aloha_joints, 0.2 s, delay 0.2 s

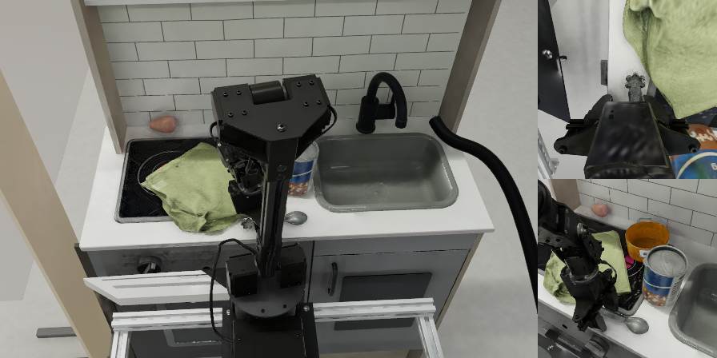R joints 10 -9 64 -16 36 -73, 153 -7 14, 1 -17 -99, 100 9 0, 34. Camera -383 23 697, 68 -5 -74, -7 -100 0
[0.169, -0.149, 1.122, -0.280, 0.620, -1.269, 0.62]

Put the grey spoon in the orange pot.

[0.172, -0.152, 1.135, -0.284, 0.610, -1.261, 0.45]
